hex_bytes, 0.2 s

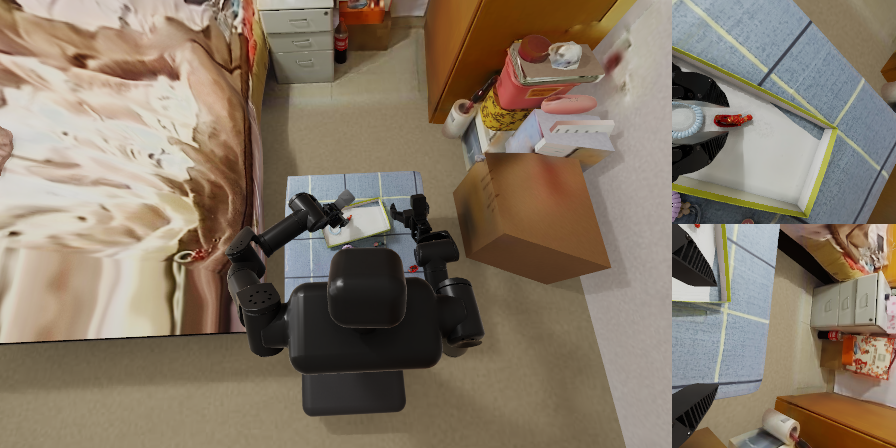R 266 1275 521, -15 60 79, 98 -1 19, 94. L 22 1374 486, 34 90 27, 63 0 -78, 27. Camera 1440, -1 95 32, 100 1 0

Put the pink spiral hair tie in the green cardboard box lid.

7B97DA7E18137C37CD49F7A977A7087FD80A804B49
